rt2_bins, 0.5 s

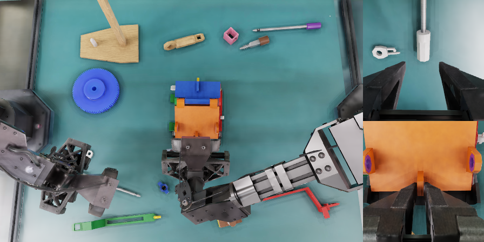R -30 -8 25, 76 -2 -65, -3 -100 0, 6. L -118 270 59, 2 5 -100, -95 32 0, 32. Camera -156 -7 792, 22 4 -97, 0 -100 -5

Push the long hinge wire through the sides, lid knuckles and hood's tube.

0 128 128 128 128 128 128 255 127 129 111 128 128 128 145
